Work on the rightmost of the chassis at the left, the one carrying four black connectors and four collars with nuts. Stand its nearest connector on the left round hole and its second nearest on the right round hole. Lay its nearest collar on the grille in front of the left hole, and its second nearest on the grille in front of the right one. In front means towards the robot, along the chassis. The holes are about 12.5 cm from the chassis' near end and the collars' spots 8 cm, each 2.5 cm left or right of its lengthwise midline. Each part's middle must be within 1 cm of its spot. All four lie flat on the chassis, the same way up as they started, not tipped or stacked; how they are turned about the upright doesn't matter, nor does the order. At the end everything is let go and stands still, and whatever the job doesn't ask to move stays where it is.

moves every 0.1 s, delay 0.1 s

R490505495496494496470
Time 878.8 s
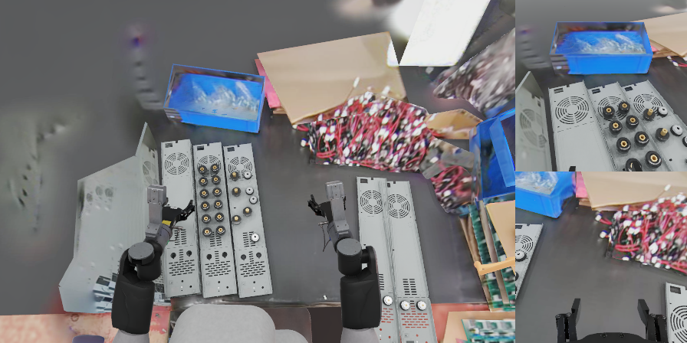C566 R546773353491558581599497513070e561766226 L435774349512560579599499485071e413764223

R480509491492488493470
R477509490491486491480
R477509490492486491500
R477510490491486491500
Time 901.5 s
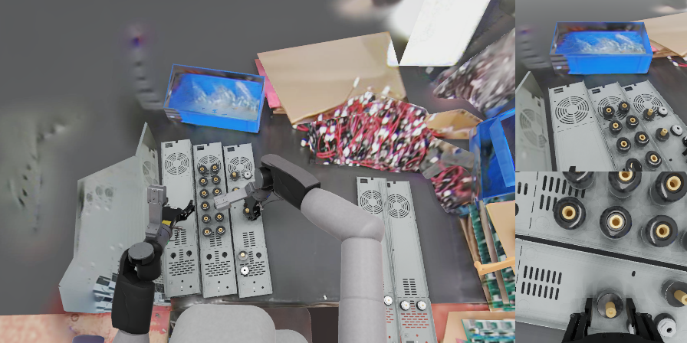C566 R486807350475597492470500596041e550704304 L435774349512560579599499485071e413764223

hold
hold
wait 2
R500500500500499500460
R500500500500499500460
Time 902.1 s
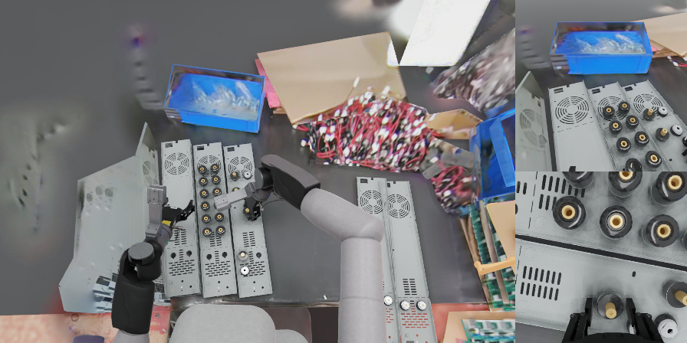C566 R486807350475597492470500595036e550704304 L435774349512560579599499485071e413764223

R500500500500500500470
R500500500500500500471
R500500500500500500471
R500486500
R500472500
R502468496
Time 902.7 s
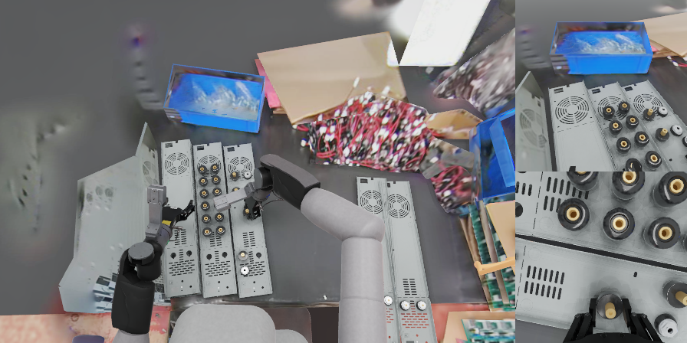C566 R486805350476597492470500595031e551703304 L435774349512560579599499485071e413764223

R504473491501502500490
R503485493
R500493499
R500498501
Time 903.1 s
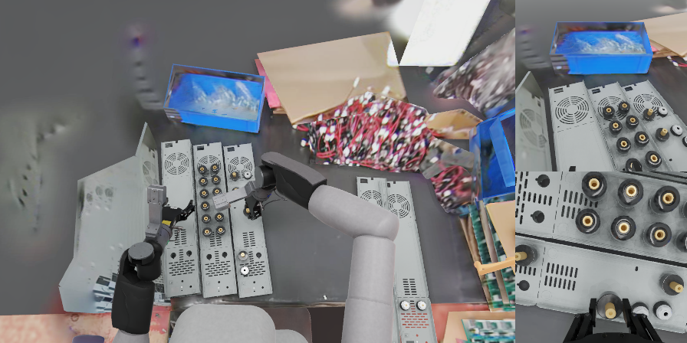C566 R486797347476597493471500596031e556696304 L435774349512560579599499485071e413764223

R500498501
R500498501
R500498502
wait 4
R504500486500502501490
R508500471500504501490
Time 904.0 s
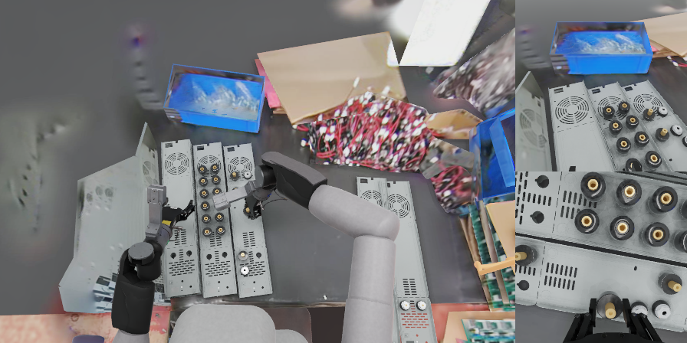C566 R487796347475597493472499596031e557696303 L435774349512560579599499485071e413764223

R509500470499503500490
R509499470499503500490
R509499467500504500490
R508500470499503500490
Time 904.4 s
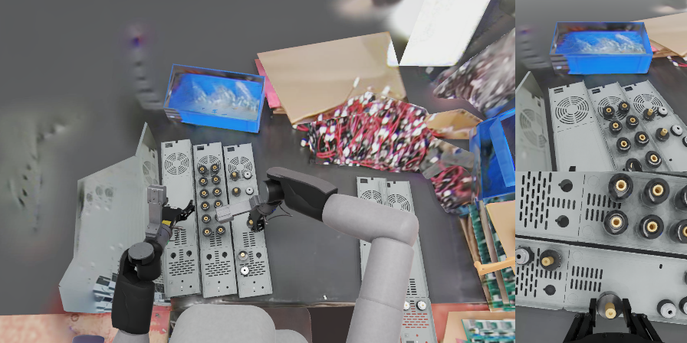C566 R489796337475597495477499597031e565694301 L435774349512560579599499485071e413764223

R508499470499503500490e523506491
R510499467500504500490e527508489
R508501468499503501490
R506509475499502501490
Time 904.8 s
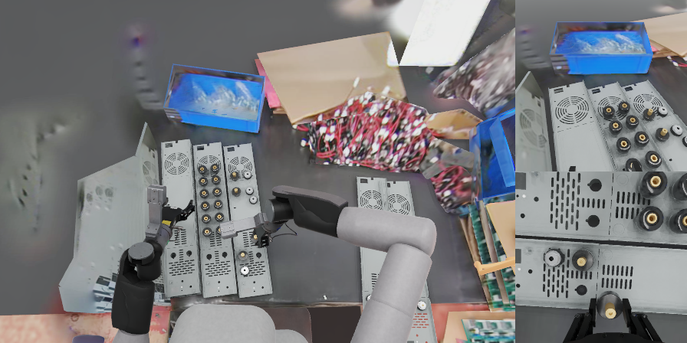C566 R493796323475597496483499599031e575696297 L435774349512560579599499485071e413764223

R504515482500502500490
R504516483499502500490
R504514485
R503509491
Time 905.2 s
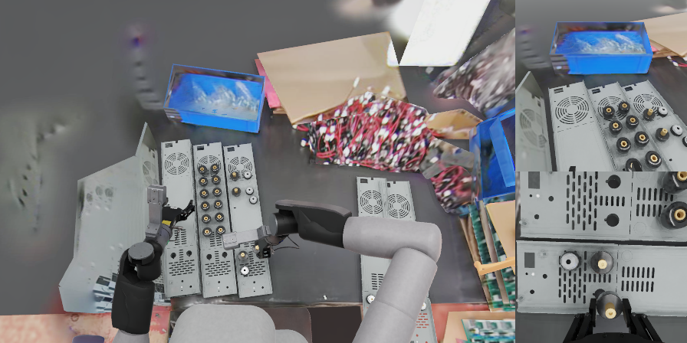C566 R494800317474596497486499599031e579699295 L435774349512560579599499485071e413764223

R502508495
R501509499
R501511499
R500510498
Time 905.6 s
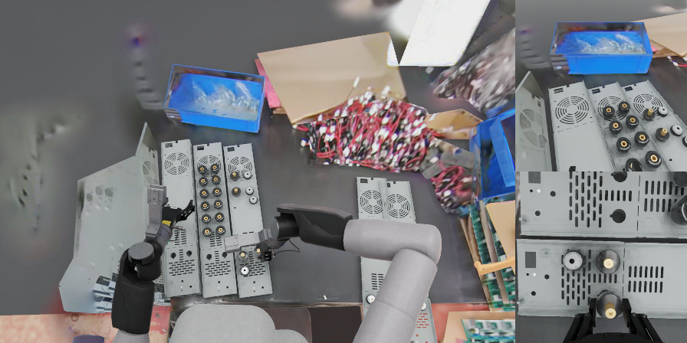C566 R495803316474596497487500599031e579701295 L435774349512560579599499485071e413764223

R500509497
R499509498
R499509498
R500506498
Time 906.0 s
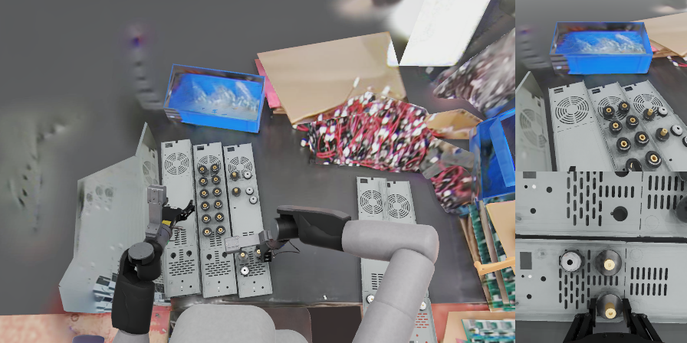C566 R495806315474596497487500599031e579702295 L435774349512560579599499485071e413764223

R500503498
hold
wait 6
R500500499500500500514
R500500499500500500509
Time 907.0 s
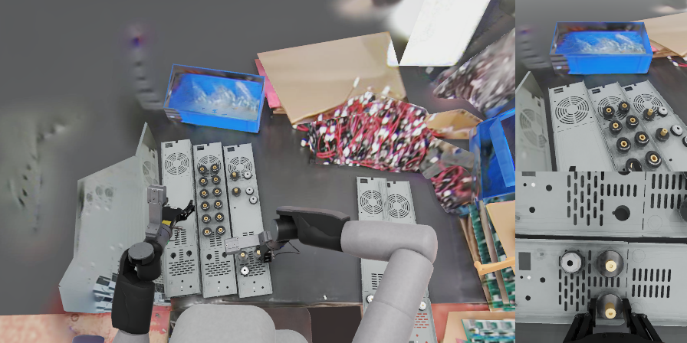C566 R495807315474596497486500599031e578703295 L435774349512560579599499485071e413764223

R500500500500500500507
hold
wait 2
R500484500
R500469500
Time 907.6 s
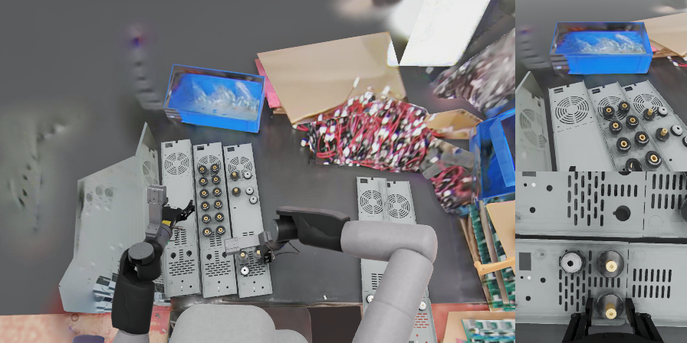C566 R495807315474596496486500599039e578702296 L435774349512560579599499485071e413764223

R497471514501500498500
R495483525502499496500
R491491533502497495500
R490495537502497495500
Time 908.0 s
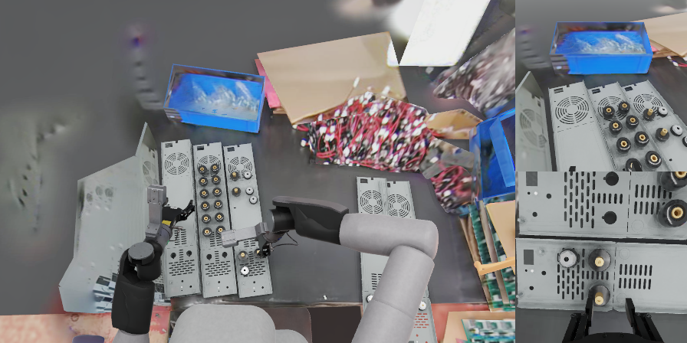C566 R495799318477597496485501599039e577697297 L435774349512560579599499485071e413764223

R491497533502498495500e474499510
R492498532502497495500
R490499534502497495500
R491499531502498495500
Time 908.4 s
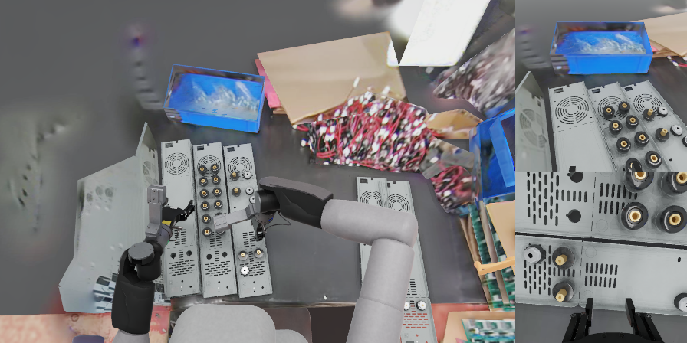C566 R492798331484599497481500598039e566696301 L435774349512560579599499485071e413764223

R492500532502498495500
R492501533502497495500
R492501530502498495500
R495501517501499497500
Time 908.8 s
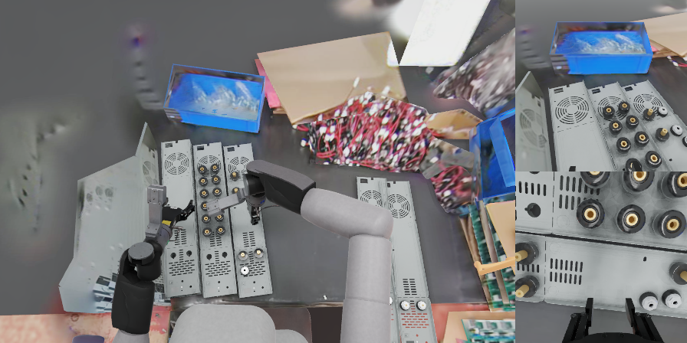C566 R489798345491600498477500597039e553695304 L435774349512560579599499485071e413764223

R496502514501499498500
R497502515500499497500
R496502514500499497500
R496501511e488510499
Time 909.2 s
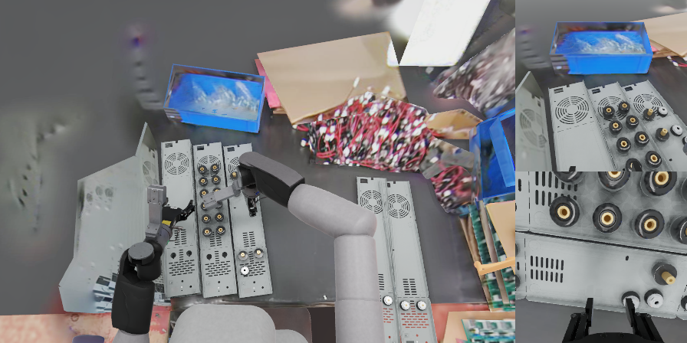C566 R487798352496600499475500597039e545697305 L435774349512560579599499485071e413764223

R497501509501499499500e492510499
R496501507
R496501506500499499500
R497501507
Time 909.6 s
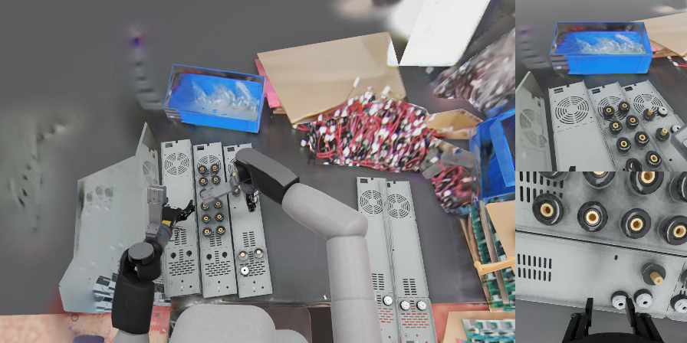C566 R486798356498600500474500596039e540700305 L435774349512560579599499485071e413764223

R497501507500499499500
R499501505
R499501502
hold
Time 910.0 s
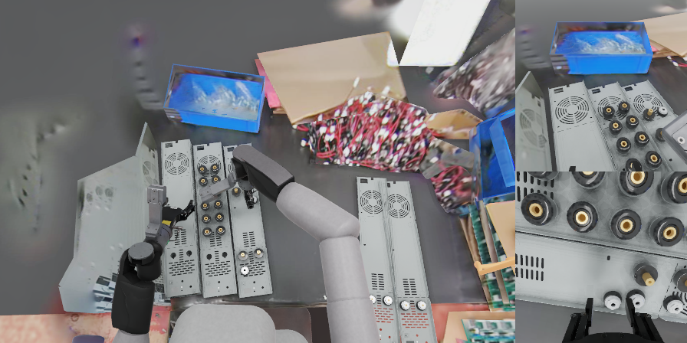C566 R485799358499600500473500596039e536701304 L435774349512560579599499485071e413764223

hold
hold
R501507500
R501513500
R500515499
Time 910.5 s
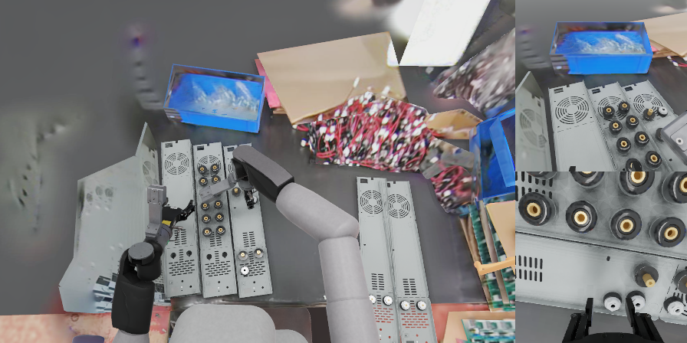C566 R486799358499600500473500596039e536702304 L435774349512560579599499485071e413764223

R500513499
R500510499
R500509500
R499508500
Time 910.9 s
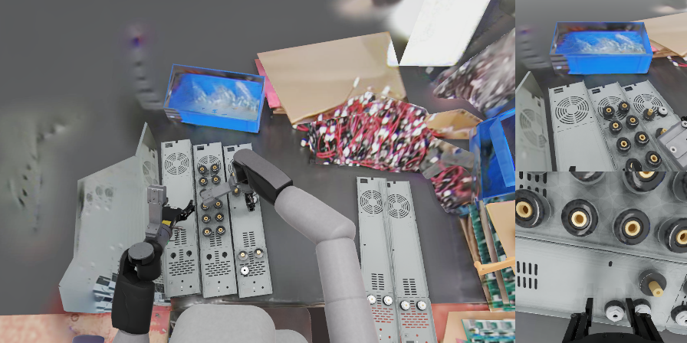C566 R486805358499600500473500596039e535705304 L435774349512560579599499485071e413764223

R500508500
R500508500
R500505500
hold
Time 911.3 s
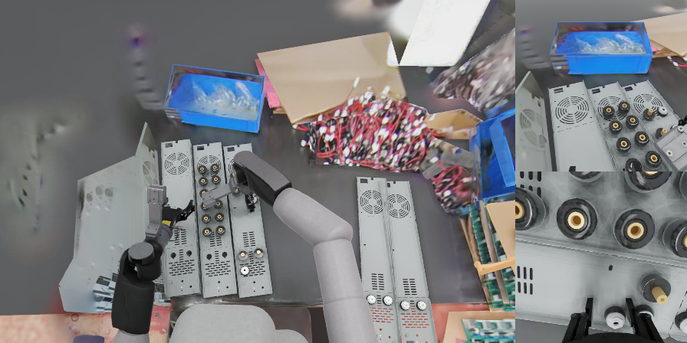C566 R486808358499600500473500596039e533707303 L435774349512560579599499485071e413764223

hold
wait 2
R503500503
R506500504501500499500
R506500504
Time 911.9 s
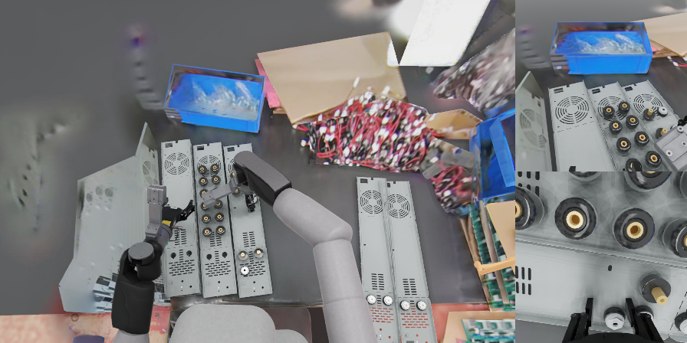C566 R486808359499600500472500596039e533708303 L435774349512560579599499485071e413764223

R507500503
R509499503
R510499503
R508499504
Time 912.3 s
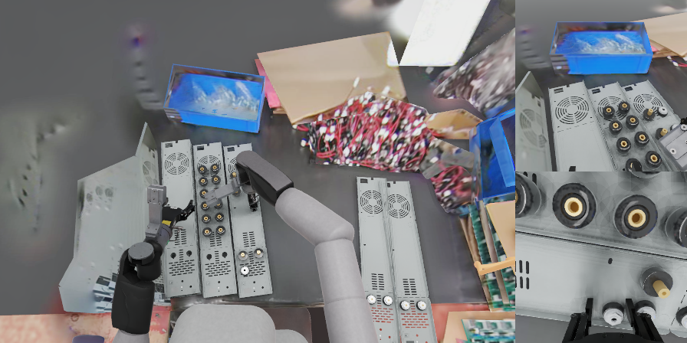C566 R488808359500600500473500596039e534708303 L435774349512560579599499485071e413764223

R505500503
R503500501
R502500501
hold
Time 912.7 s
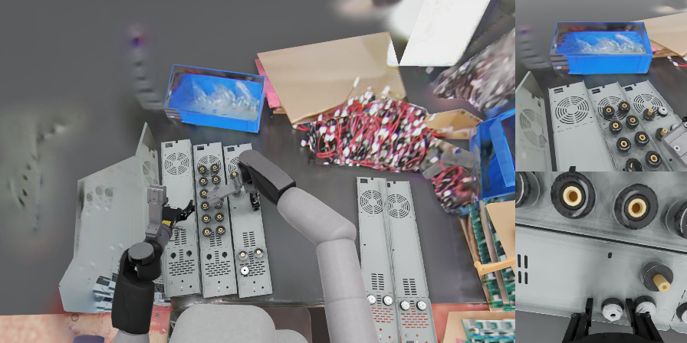C566 R490808360500600500472500596039e535707303 L435774349512560579599499485071e413764223

hold
hold
hold
R500500500500501500461
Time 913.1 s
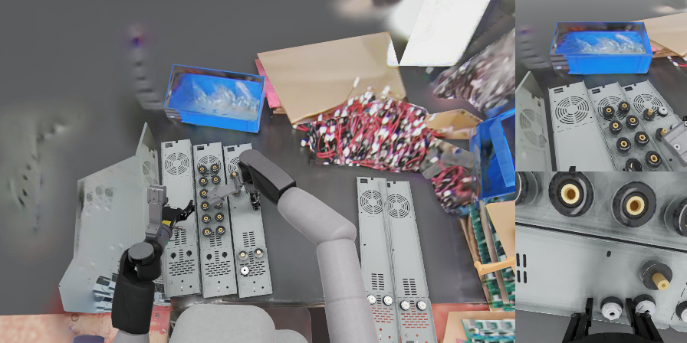C566 R490808360500600501473499596039e535707303 L435774349512560579599499485071e413764223

R500500500500501500461
R500500500500500500474
R500500500500500500474
R500500500500500500474
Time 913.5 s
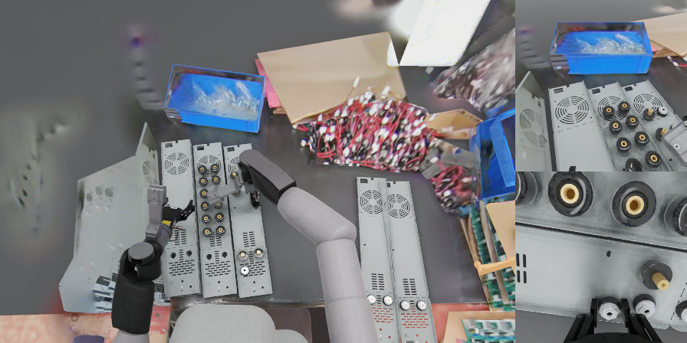C566 R490808360500600501473499596028e536707303 L435774349512560579599499485071e413764223

R498486499
R495472499
R496468496
R499473490500501501490
R501485492
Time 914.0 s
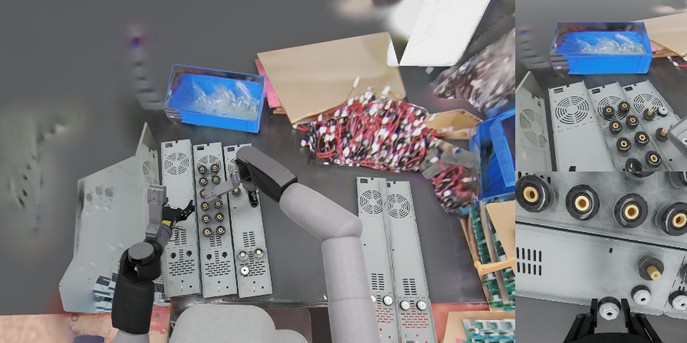C566 R489800358501600500473500596028e538701304 L435774349512560579599499485071e413764223

R500493499
hold
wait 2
R501497486500501500490
R503496471500502500490
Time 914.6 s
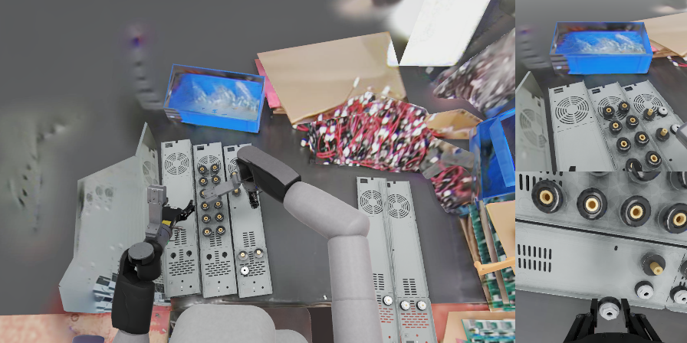C566 R489797356500600500474500597028e542698305 L435774349512560579599499485071e413764223

R504495467500502500490
R505495467
R504497465500502501490
R504498467
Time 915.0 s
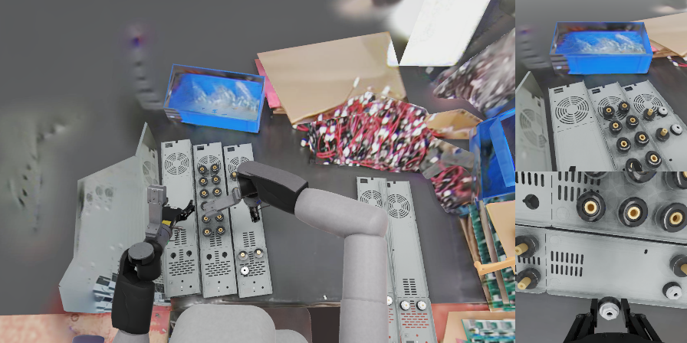C566 R491796343501600501478500597028e551695304 L435774349512560579599499485071e413764223

R504499467499502500490
R504499465500503500490
R503499467e519508496
R504500465499501501490
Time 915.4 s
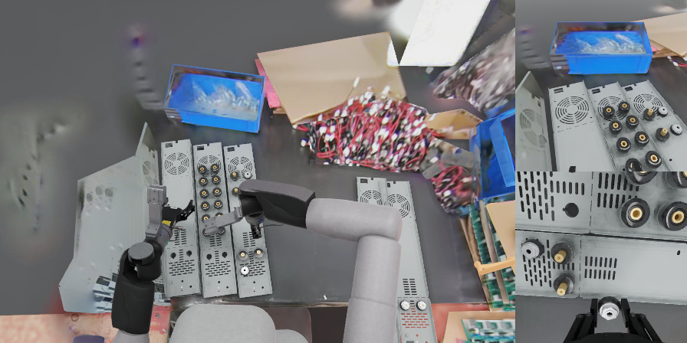C566 R492795331501600501481499598028e558694303 L435774349512560579599499485071e413764223

R504501464499502501490
R504501465499502500490
R503501466499502500490
R503502463499502501490
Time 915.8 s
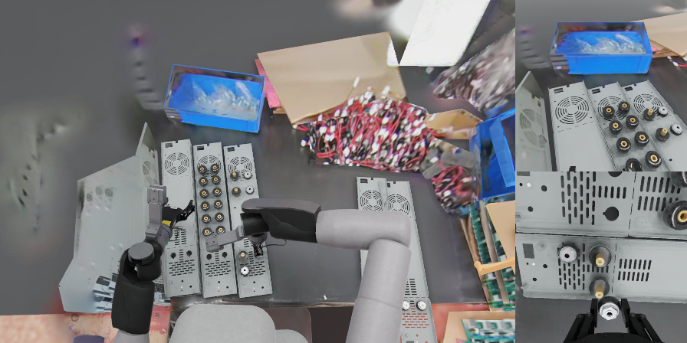C566 R494795317501600501485499599028e566699301 L435774349512560579599499485071e413764223

R504502465499502501490
R503512474e502502499
R503518487
R502519490
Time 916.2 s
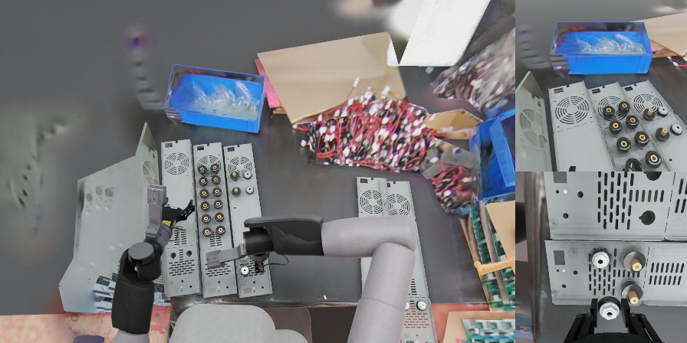C566 R494797306499600500488499599028e569702300 L435774349512560579599499485071e413764223

R501513491
R501512495e494496503
R500511498e491491504
R501510501
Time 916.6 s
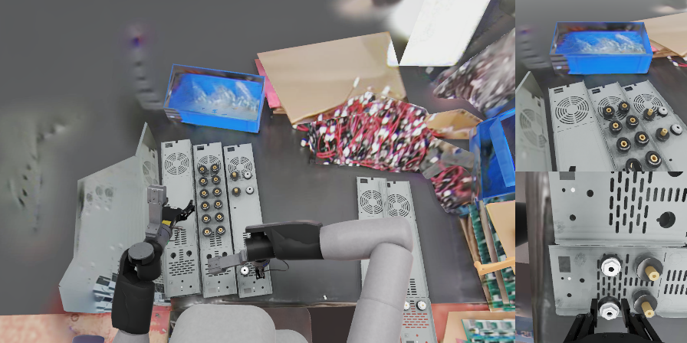C566 R495803303499600499488500599028e568705300 L435774349512560579599499485071e413764223

R500508501
R500508500
R499509500e490490504
R499509499e488487505
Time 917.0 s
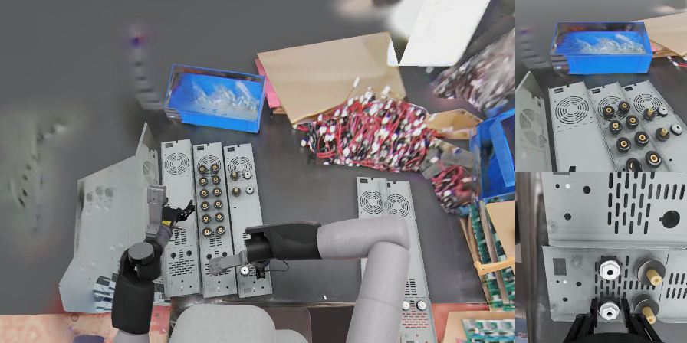C566 R495806303499600500488500599028e566704301 L435774349512560579599499485071e413764223

R501505502
R501502501
hold
hold
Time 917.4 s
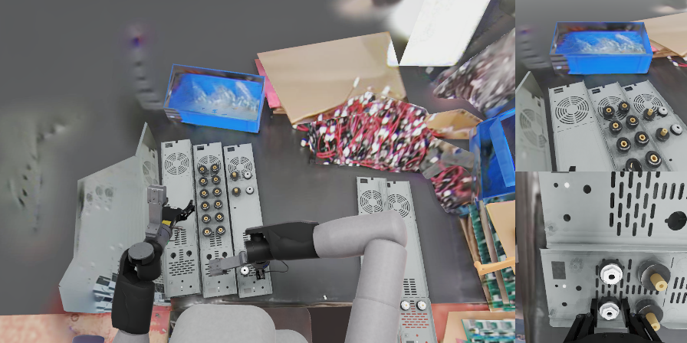C566 R495808303500600500487500599028e564701302 L435774349512560579599499485071e413764223

hold
R500501500500500500514
R500501500500500500509
R500500500500500500507
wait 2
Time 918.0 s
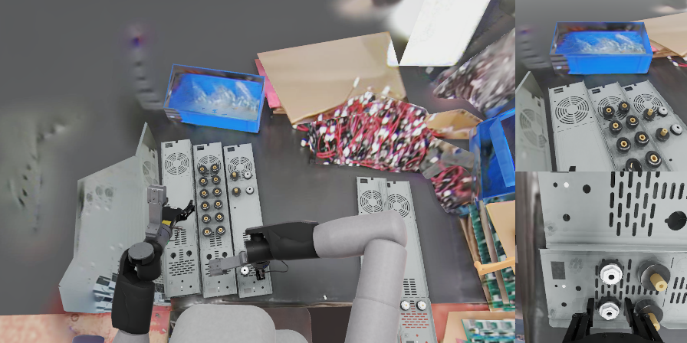C566 R495808303500600500487500599036e564701302 L435774349512560579599499485071e413764223

hold
R500483500
R500466500
R507454505
R517452506e517450491
R513470507e510463493
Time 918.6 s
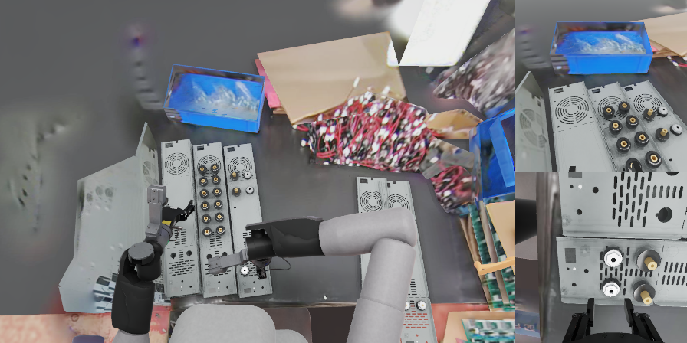C566 R497796302500600499487501599036e567693301 L435774349512560579599499485071e413764223

R506488507
R502499501
hold
hold
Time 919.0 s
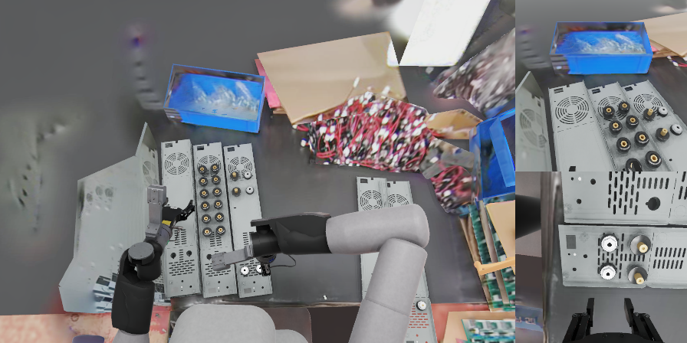C566 R499790303500600500487500599036e569685299 L435774349512560579599499485071e413764223

hold
hold
hold
hold
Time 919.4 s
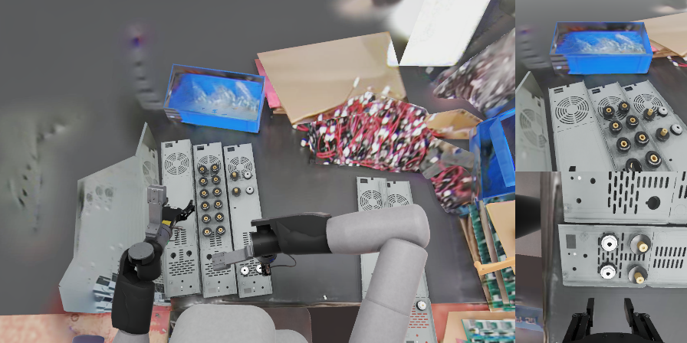C566 R499790304500600500487500599036e569685299 L435774349512560579599499485071e413764223

hold
hold
hold
hold
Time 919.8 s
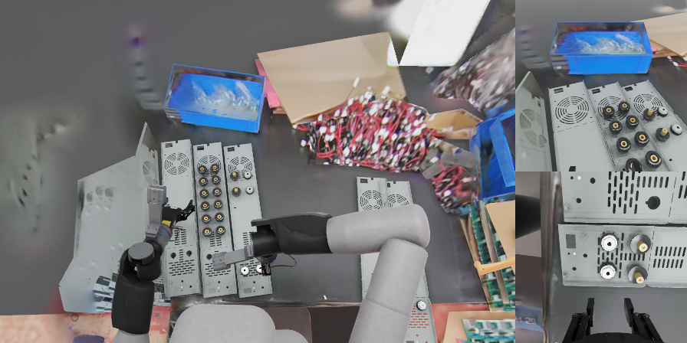C566 R499790304500600500487500599036e569685299 L435774349512560579599499485071e413764223

hold
hold
hold
hold
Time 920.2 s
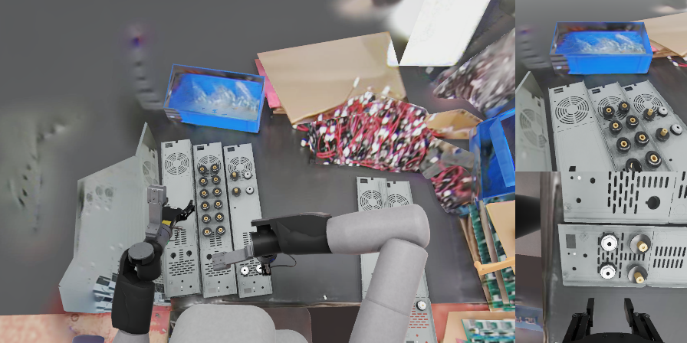C566 R499790304500600500487500599036e569685299 L435774349512560579599499485071e413764223

done
